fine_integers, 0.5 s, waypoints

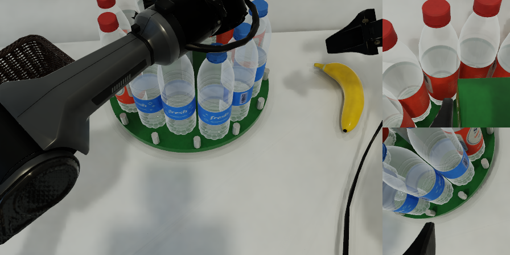R 349 -225 251, 43 52 -73, 43 -83 -34, 100. L 474 30 251, 82 17 -55, 20 -98 0, 84. Camera -8 10 587, 54 3 -84, -1 -100 -4
34879,-22469,25125,-25149,-4536,-7632,9971,47428,2998,25056,-26742,-2697,-14314,8373

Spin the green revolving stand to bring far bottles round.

34888,-22448,25126,-25136,-4546,-7626,9980,47216,3120,24363,-26678,-2802,-14155,5522
